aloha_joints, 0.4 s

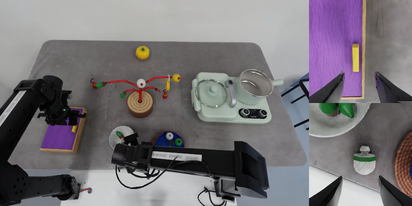R joints 76 103 73 -51 8 55, 111 33 65, 17 8 -98, 37 -93 -1, 46. L joints 5 85 66 -71 2 7, 244 323 112, -3 -2 -100, -4 -100 2, 36. Camera 0 6 770, 46 -4 -89, -1 -100 4
[0.087, 1.489, 1.157, -1.242, 0.033, 0.128, 0.39, 1.326, 1.796, 1.267, -0.892, 0.134, 0.952, 0.50]

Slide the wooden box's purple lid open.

[0.098, 1.499, 1.078, -1.126, 0.018, 0.154, 0.39, 1.319, 1.794, 1.269, -0.917, 0.157, 0.951, 0.51]
